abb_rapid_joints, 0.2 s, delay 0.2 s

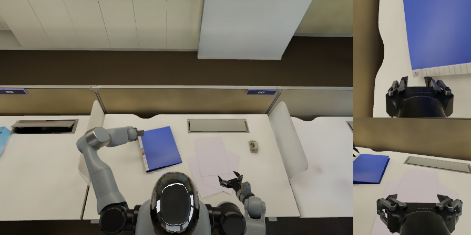R joints -120 73 70 136 20 -33 -37, 302 -332 281, 78 23 -58, 27 -96 -1, 102. L joints 149 62 -56 -74 -62 16 5, 661 267 142, 50 -2 -86, -86 -9 -50, 45. Camera -123 13 1502, 57 -3 -82, -2 -100 3
T_ROB_R: MoveAbsJ [-120.1,73.1,70.0,135.6,19.5,-32.7,-37.4], vmax, fine, tool0;
T_ROB_R: g_MoveTo 101.8;
T_ROB_L: MoveAbsJ [148.7,61.9,-56.0,-74.2,-62.5,15.9,4.7], vmax, fine, tool0;
T_ROB_L: g_MoveTo 44.6;

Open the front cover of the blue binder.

T_ROB_R: MoveAbsJ [-118.4,70.4,67.8,135.2,18.3,-34.4,-37.2], vmax, fine, tool0;
T_ROB_R: g_MoveTo 97.2;
T_ROB_L: MoveAbsJ [148.9,62.6,-56.0,-73.8,-62.4,16.1,4.9], vmax, fine, tool0;
T_ROB_L: g_MoveTo 43.8;
